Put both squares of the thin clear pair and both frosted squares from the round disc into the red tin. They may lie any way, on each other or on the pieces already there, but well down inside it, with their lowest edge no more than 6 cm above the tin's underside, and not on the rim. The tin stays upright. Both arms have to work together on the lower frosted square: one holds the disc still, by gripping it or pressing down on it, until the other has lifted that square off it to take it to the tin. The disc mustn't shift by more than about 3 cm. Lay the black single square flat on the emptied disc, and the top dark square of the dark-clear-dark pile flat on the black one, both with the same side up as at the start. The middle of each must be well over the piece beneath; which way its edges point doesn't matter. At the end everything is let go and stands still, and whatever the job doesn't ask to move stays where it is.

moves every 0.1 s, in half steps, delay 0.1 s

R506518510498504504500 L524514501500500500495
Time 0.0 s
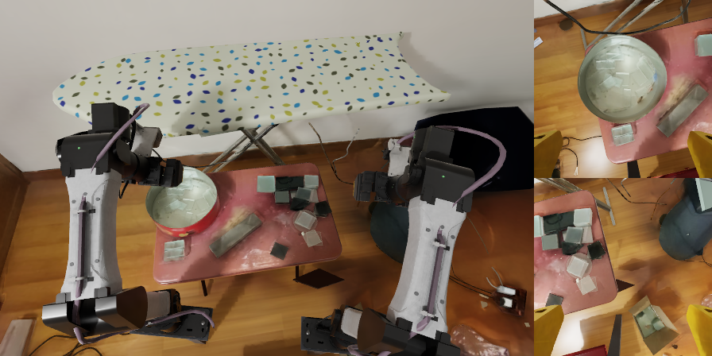C555 R570640339505587548599500490094 L432642350505588546600498493094

R513538518497508505500 L548526502500502500495
R516542522495516511500 L567534505502502501494
R515536519494522517500 L571528502504502500494
R513528518494528520500 L567526501504500500494
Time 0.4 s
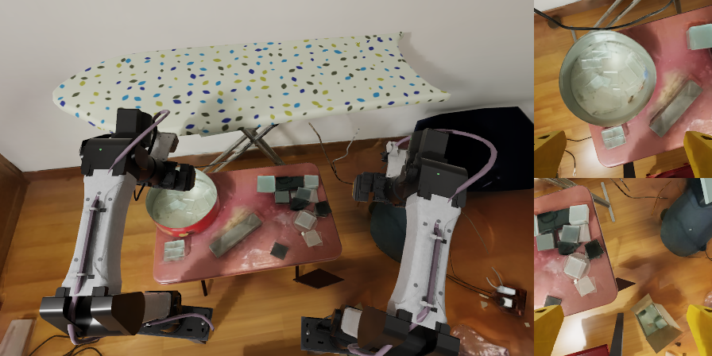C555 R571646341504589545599502486094 L441648352508590543599497487087

R509516513496522516500 L543514499504496500494
R509516513496522516500 L545516500504496502494
R509516513497524519500 L552518504506500501494
R511518514496528521500 L565526504506504501494
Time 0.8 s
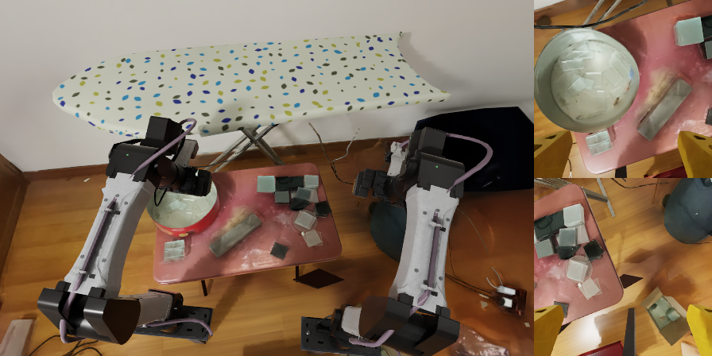C555 R572650343502591541596509475094 L451654352510590542599497483078

R507514513496524516500 L547518501504500500494
R509514513496524516500 L548520502504500502494
R509514513496526516500 L556524509504502502494
R511518514496528521500 L568534508502504501494
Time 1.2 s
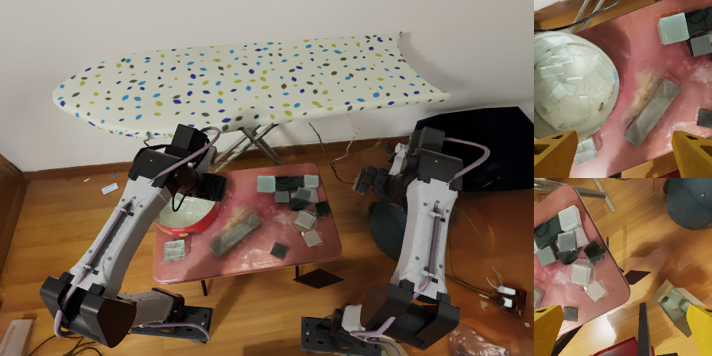C555 R573653344499593537592515464094 L462658352512590543598497478069

R509512513498524517500 L548530507
R509512513498524517500 L548530507501500503500
R508512515498526517500 L558530509502502501500
R511516517494528520500 L571538510502506501500
